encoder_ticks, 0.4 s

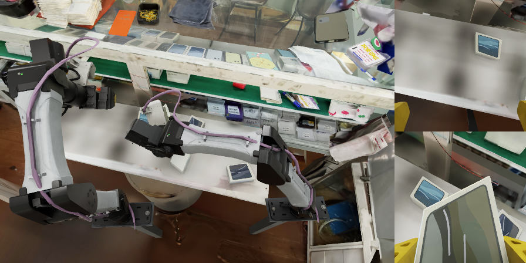R joints 73 127 115 -46 47 39, 269 161 199, 81 13 -58, 26 -95 15, 62. L joints 12 77 97 -83 6 12, 277 351 320, 46 -1 -89, -3 -100 0, 94. Camera -141 41 849, 50 0 -87, -3 -100 -1
2879,3492,3357,1522,2584,2495,62,2184,2923,3147,1109,2115,2188,94

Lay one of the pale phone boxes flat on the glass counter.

2882,3450,3434,1410,2651,2547,46,2184,2923,3147,1109,2115,2188,94
